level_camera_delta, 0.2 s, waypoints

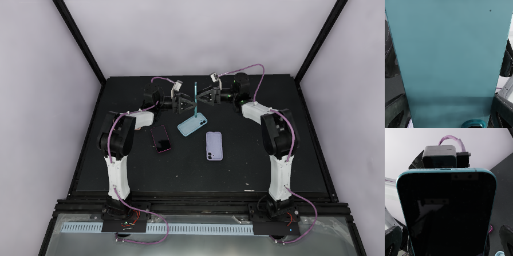R 9 712 595, -100 2 0, 2 66 75, 93. L -16 735 573, 100 0 -2, -2 -64 -77, 71. Camera 940, -3 86 52, 100 3 0

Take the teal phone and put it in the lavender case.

R499496499503500500501 L500500500500500500459
